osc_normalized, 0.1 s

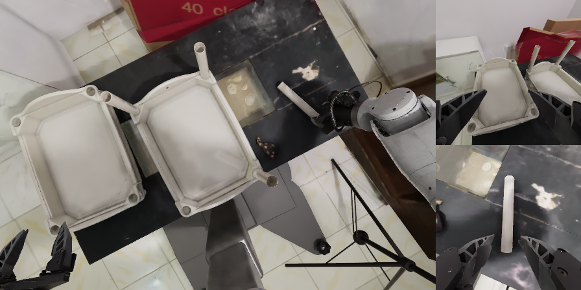R 238 -438 59, 31 14 -94, 41 -91 0, 51. L 254 307 310, 78 -20 -59, -25 -97 1, 79. Camera 251 -82 767, 4 -2 -100, -42 -91 0

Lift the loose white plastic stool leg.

[0.017, 0.010, -0.061, 0.000, 0.000, 0.000, -0.26, 0.000, 0.000, 0.000, 0.000, 0.000, 0.000, -1.00]
